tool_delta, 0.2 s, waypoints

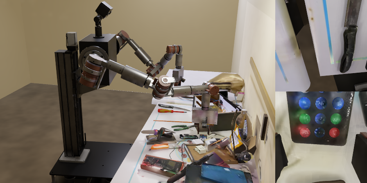R 390 840 1606, 0 100 -4, -99 0 16, 51. L 290 727 2081, -1 100 -1, -39 -1 -92, 72. Base. Camera 869, 0 34 94, 100 0 0

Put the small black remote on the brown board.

R500500505500500500499 L500500500500500500501 B500500500
